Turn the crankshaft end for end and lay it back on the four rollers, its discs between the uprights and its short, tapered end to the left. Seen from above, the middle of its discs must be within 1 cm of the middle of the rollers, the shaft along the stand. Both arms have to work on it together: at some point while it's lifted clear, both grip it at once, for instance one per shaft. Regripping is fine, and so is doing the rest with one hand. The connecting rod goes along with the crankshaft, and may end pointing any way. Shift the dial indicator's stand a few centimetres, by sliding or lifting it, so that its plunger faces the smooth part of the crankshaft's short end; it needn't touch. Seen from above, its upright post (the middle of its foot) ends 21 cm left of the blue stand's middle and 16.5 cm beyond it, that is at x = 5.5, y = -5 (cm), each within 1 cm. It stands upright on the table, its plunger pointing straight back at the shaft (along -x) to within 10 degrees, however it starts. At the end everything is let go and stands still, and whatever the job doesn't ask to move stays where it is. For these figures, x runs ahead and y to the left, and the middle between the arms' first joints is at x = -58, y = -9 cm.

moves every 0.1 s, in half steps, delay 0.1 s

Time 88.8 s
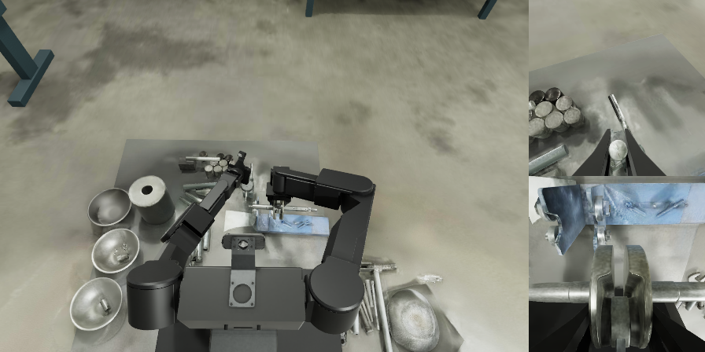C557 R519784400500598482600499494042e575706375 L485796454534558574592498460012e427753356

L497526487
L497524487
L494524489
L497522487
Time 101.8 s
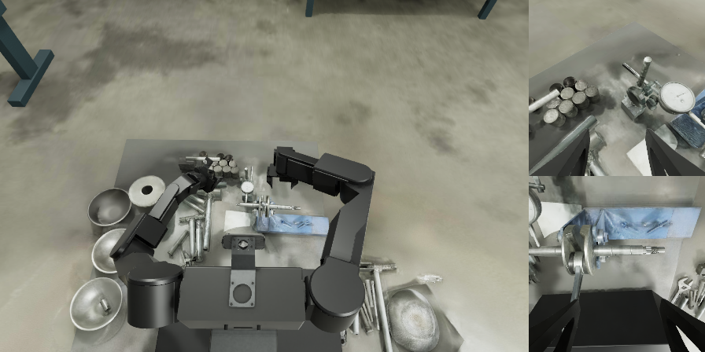C557 R522773415500599483600499493073e572695378 L455785437554557561575500434050e391747341

hold
hold
hold
hold
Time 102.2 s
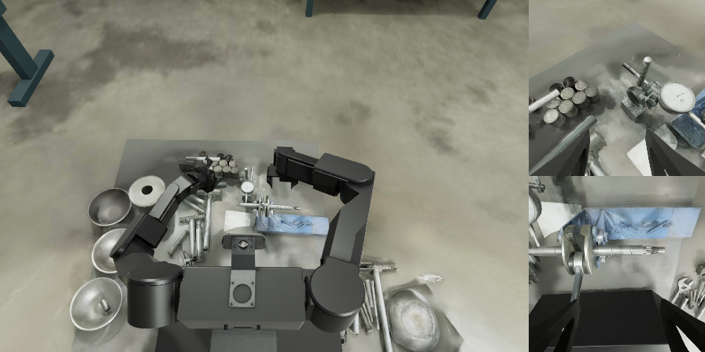C557 R522773415500599483600499493073e572695378 L455785437554557561575500434050e391747341

done
